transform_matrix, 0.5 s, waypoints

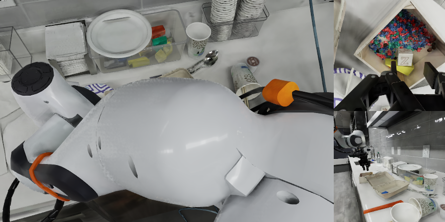R 462 218 110, 11 3 -99, -31 95 0, 46. Camera 86 132 802, 45 -22 -86, -45 -89 0
matrix: -0.942 -0.315 0.112 0.462 -0.313 0.949 0.033 0.218 -0.117 -0.004 -0.993 0.110; gripper: 0.046

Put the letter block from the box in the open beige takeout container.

matrix: -0.945 -0.303 0.126 0.468 -0.300 0.953 0.044 0.224 -0.134 0.004 -0.991 0.110
